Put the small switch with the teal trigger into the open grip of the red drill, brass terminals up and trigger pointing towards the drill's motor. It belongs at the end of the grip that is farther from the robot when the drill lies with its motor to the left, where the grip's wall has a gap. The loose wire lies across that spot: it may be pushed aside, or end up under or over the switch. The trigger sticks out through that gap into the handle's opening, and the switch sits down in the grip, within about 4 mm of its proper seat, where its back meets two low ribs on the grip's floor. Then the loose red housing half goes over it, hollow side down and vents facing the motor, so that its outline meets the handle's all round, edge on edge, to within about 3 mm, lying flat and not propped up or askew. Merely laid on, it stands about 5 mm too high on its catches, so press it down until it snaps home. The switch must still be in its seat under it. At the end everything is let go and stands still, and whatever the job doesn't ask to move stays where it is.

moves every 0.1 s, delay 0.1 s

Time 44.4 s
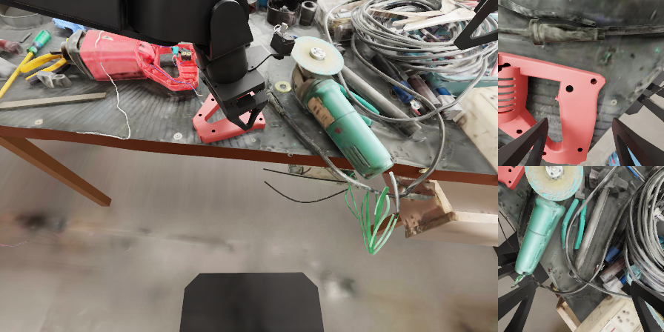C560 R568540326473594523565500576099e636513260 L493577321512599505547499412066e418494306

L499505503e497508502
L499506503e497510502
L500505502
L501500505
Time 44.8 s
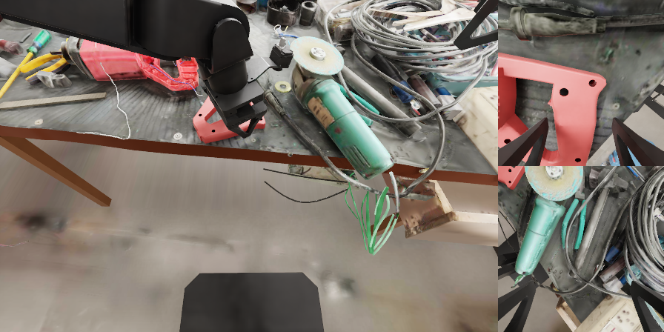C560 R568540326473594523565500576099e636513260 L492581320511599504546498411066e419497307

L501500506
L501503505
L500503505
L500500506
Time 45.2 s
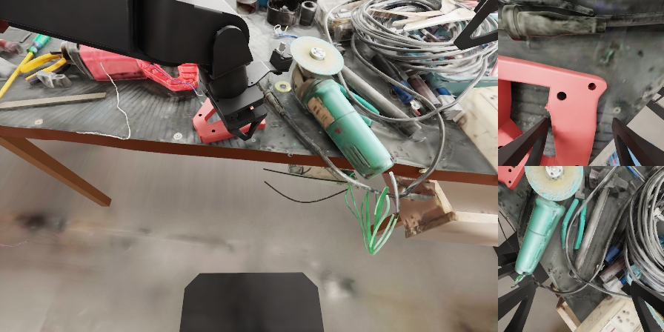C560 R568540326473594523565500576099e636513260 L493583320512599504546498411066e419499307

L500498507
L500498507
L500498507
L500498507
L500498506
L500498505
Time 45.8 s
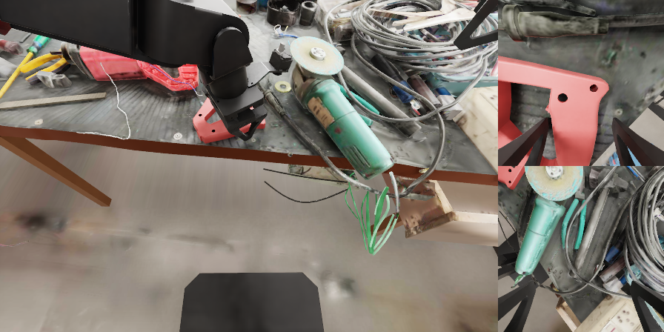C560 R568540326473594523565500576099e636513260 L493583321512599505547498412066e419499307

L500498503
L500498502
hold
hold
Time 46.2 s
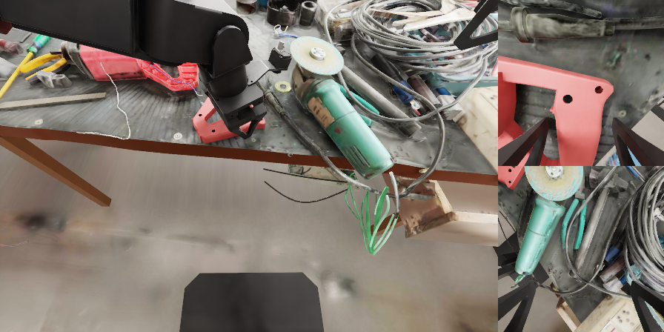C560 R568540326473594523565500576099e636513260 L492583321512599505547499412066e419499307

L500499500501500500460
L500499500501500500460
L500499499500500500460
L500499498500500500460
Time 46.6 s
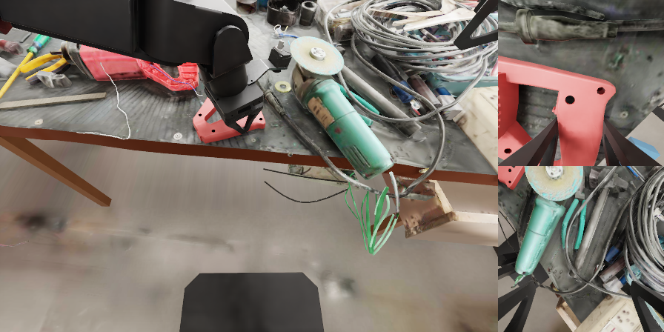C560 R568540326473594523565500576099e636513260 L492583322512599506548500412043e419499307

L500499498500501500460
L500499499500501500460
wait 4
L500494500
L500488500
L500480500
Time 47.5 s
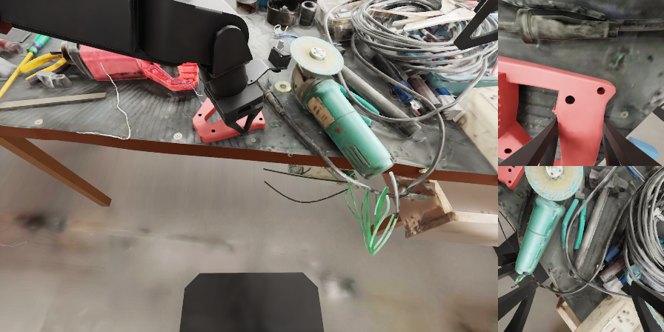C560 R568540326473594523565500576099e636513260 L492582322511599506548500412043e419498307

L502473501
L503465499
L502461499
L499462505501496498490e488487490
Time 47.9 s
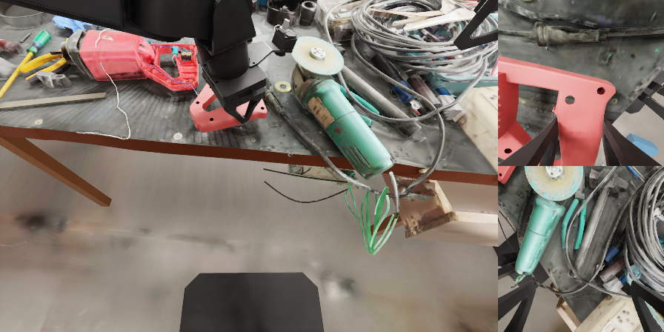C560 R568540326473594523565500576099e636513260 L493573322511599506547500412043e418494305

L496467509501491498490e487491491
L489482518501481497490
L484492527502473498490
L481495530502470498490
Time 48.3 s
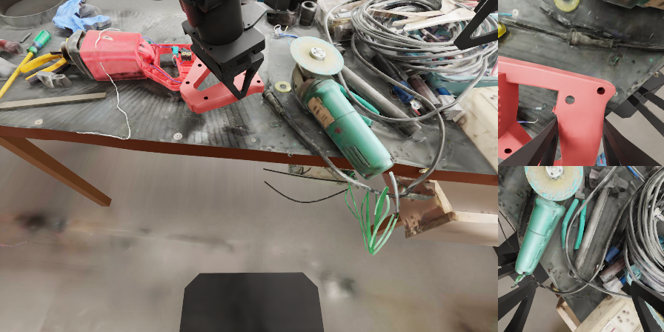C560 R568540326473594523565500576099e636513260 L490565326510599509563501422043e415491303

L481496533502470498490
L481497532501470498490
L481499532501469498490
L482499532501469498490e500517506
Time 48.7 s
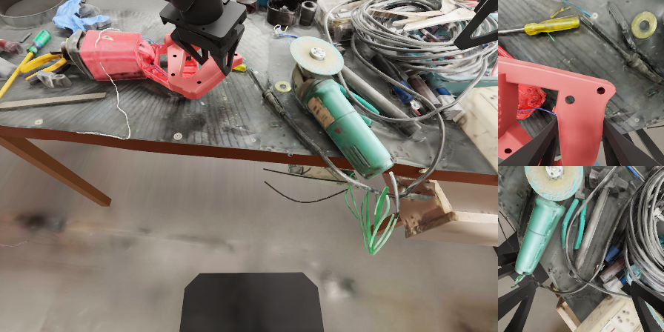C560 R568540326473594523565500576099e636513260 L482564338505598516590502457043e414492303

L484499532501470497490e502518507
L485501532501470497490
L484499530500470498490
L489498528501475498490
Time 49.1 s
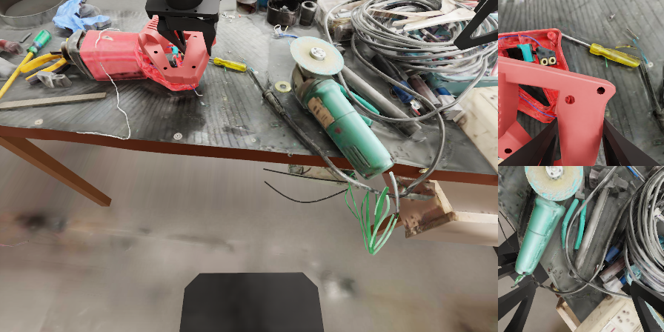C560 R568540326473594523565500576099e636513260 L473564350498598520600502500043e414498305

L490501523500478497490
L492504516499486498490
L494505512499493498490
L493507509500496499490
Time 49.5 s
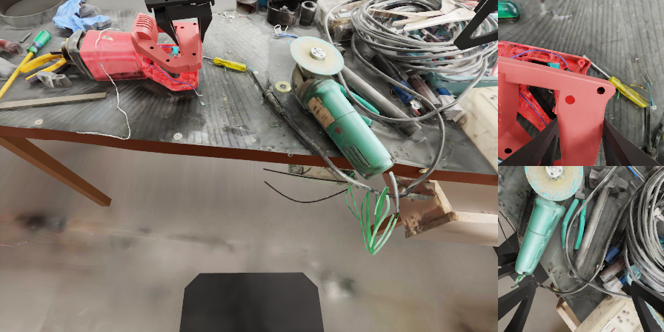C560 R568540326473594523565500576099e636513260 L468565358495598520597500525043e417501307

L492509508
L495507504
L497502502
L498500501
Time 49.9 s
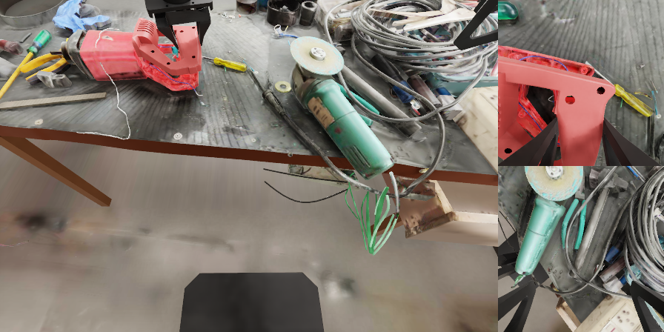C560 R568540326473594523565500576099e636513260 L467567360495598520596500526043e417503307

hold
hold
hold
hold
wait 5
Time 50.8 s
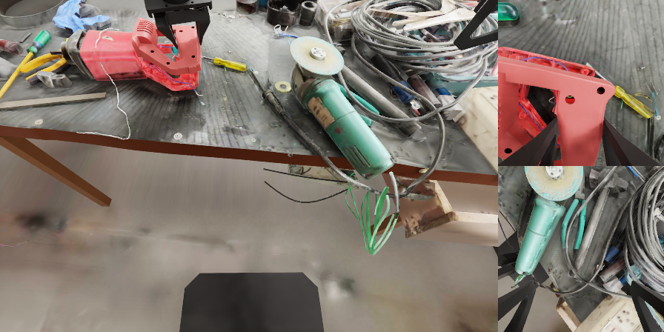C560 R568540326473594523565500576099e636513260 L467568360495598520596499527043e417503307

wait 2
L499501501
L498503501
L496505501
L496505501
L496505501
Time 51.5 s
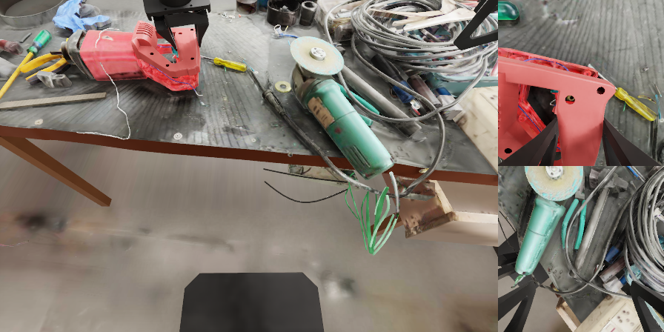C560 R568540326473594523565500576099e636513260 L466569361495598519596499527043e416504307

L496504502
L496505502
L496504502
L497503501
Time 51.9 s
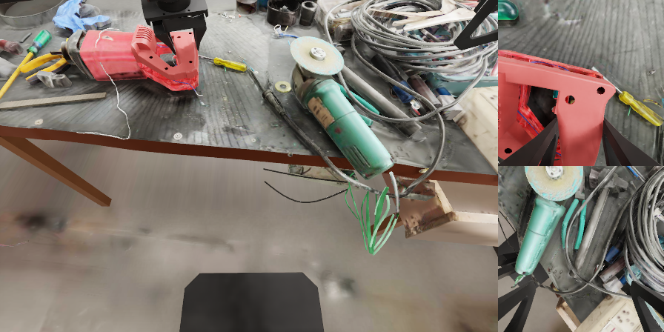C560 R568540326473594523565500576099e636513260 L465571361496598519596499527043e415505307

hold
hold
hold
L499498501
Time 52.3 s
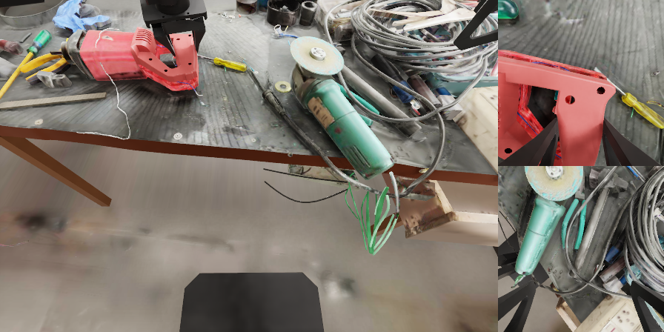C560 R568540326473594523565500576099e636513260 L464572361496598519596499528043e415506307

hold
hold
L499500501499500500490
L499501501
L498502501
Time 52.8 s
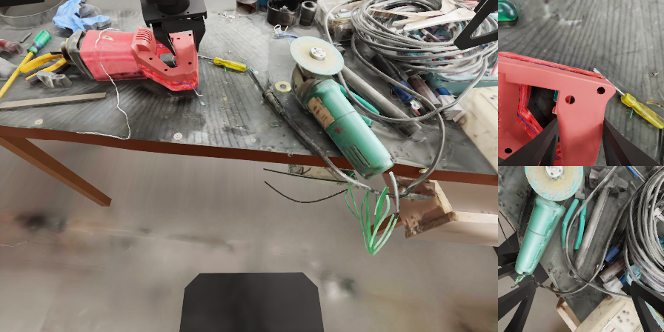C560 R568540326473594523565500576099e636513260 L464572361496598519596499527043e415506307

L499503500
L499505500
L499506499
L499506499
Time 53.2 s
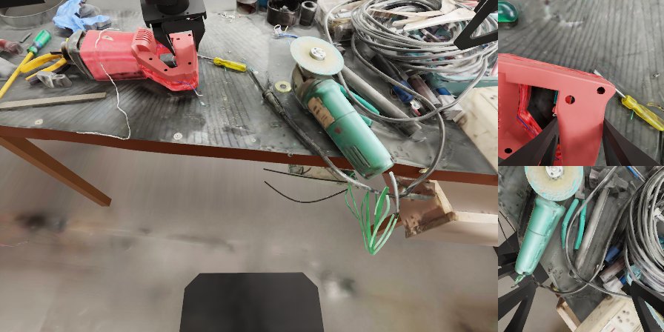C560 R568540326473594523565500576099e636513260 L464573362496598519596499527043e415506307

L499506499
L499506499
L500507499
L500500500
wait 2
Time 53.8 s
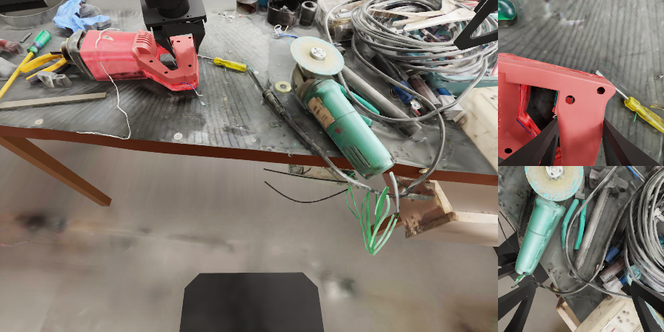C560 R568540326473594523565500576099e636513260 L464574362496598518596499528043e415507307

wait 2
L500503500
L500506499
L500508499499500502490
L500511497
L498513497498499503490
L497516497498499503490
L498519496497500503490
L497521495497500503490
